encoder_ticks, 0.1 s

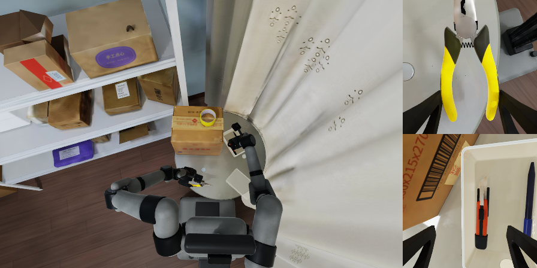R joints -5 12 -11 -99 -31 74 -64, 482 -147 99, 16 39 -91, 47 -84 -28, 74. L joints -34 56 -79 -102 -5 5 -42, 248 99 69, -22 -44 -87, -94 34 6, 58. Camera 75 49 1333, 35 0 -94, 1 -100 0
1989,2188,1927,921,1694,2894,1316,74,1658,2685,1146,883,1989,2109,1575,58

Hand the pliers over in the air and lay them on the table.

1994,2185,1933,916,1692,2889,1323,75,1615,2633,1075,854,1860,2233,1577,17
